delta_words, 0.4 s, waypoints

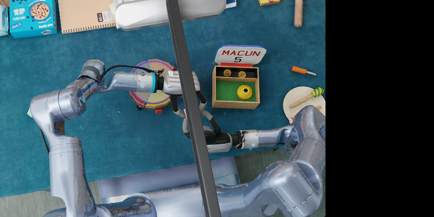R 96 1067 294, -52 -14 85, -85 23 -48, 42, tips -11 98 124, -23 130 147, -29 85 92, -45 83 82, -60 78 70. L 87 1035 298, 33 64 -69, 94 -17 28, 39, tips -2 90 120, 16 122 145, 19 66 66, 34 65 59, 50 71 53. Camera 1221, 0 96 29, 100 0 0

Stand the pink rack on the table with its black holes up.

R right 3 down 1 near 5 tipaway 0 open 14t500498502i500503500 L right 0 tipaway 0 close 13i500500500
